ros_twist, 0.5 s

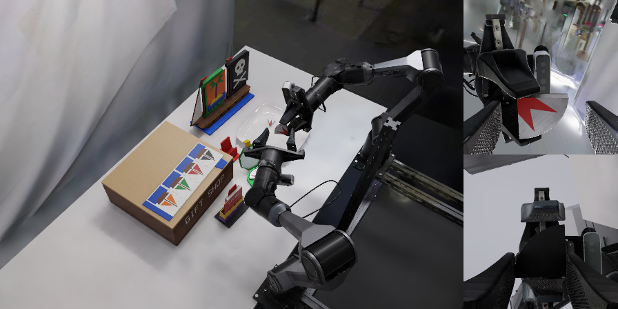R 203 11 337, 12 98 -17, -28 -13 -95, 39. L 208 38 325, 34 -94 2, 91 32 -28, 68. Camera -109 693 1158, 36 -49 -79, -81 -59 0

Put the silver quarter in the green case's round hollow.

right_twist: {linear: {x: 0.000, y: 0.000, z: 0.000}, angular: {x: 0.00, y: 0.00, z: 0.00}}
right_gripper: {position: 0.028}
left_twist: {linear: {x: 0.002, y: -0.009, z: -0.001}, angular: {x: 0.00, y: 0.02, z: 0.00}}
left_gripper: {position: 0.046}
